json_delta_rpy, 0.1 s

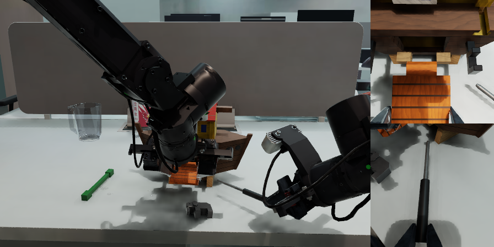R 278 -144 38, 58 56 -59, 70 -71 1, 10. L 344 5 59, 66 -8 -74, -13 -99 -1, 51. Camera -223 -18 306, 96 4 -26, 4 -100 0

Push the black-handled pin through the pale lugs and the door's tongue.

{"right": {"position": {"x": 15.8, "y": -6.4, "z": 1.2}, "rotation": {"roll": -1.2, "pitch": -2.1, "yaw": 6.0}, "grip": 0.00}, "left": {"position": {"x": -6.7, "y": 1.6, "z": -9.8}, "rotation": {"roll": 0.3, "pitch": 0.3, "yaw": -0.1}, "grip": 0.12}}
